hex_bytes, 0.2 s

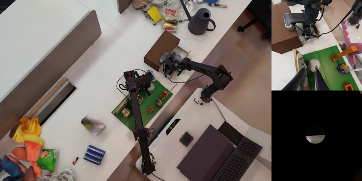R 229 1474 532, -29 93 24, 62 -1 78, 45. L 88 1326 387, 64 67 37, 51 0 -86, 16. Camera 1498, 0 97 24, 100 0 0

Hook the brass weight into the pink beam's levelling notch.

7FE7F98068008008007A7800800800800800800D00
